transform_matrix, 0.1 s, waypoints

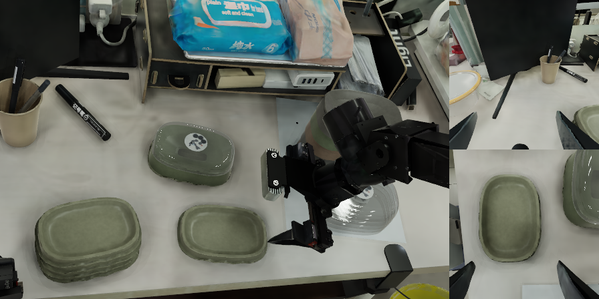R 319 -118 60, 12 50 -86, 99 -15 5, 87. L 244 328 142, 98 13 -13, 12 -99 -4, 88. Camera -105 192 772, 59 -27 -76, -17 -96 21
right matrix: 0.103 0.988 0.117 0.319 0.852 -0.149 0.502 -0.118 0.513 0.048 -0.857 0.060; gripper: 0.087
left matrix: 0.131 0.121 0.984 0.244 -0.024 -0.992 0.125 0.328 0.991 -0.040 -0.127 0.142; gripper: 0.088

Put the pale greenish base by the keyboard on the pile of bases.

right matrix: 0.113 0.988 0.109 0.312 0.851 -0.153 0.503 -0.111 0.513 0.037 -0.858 0.047; gripper: 0.088
left matrix: 0.130 0.120 0.984 0.244 -0.024 -0.992 0.124 0.328 0.991 -0.040 -0.126 0.143
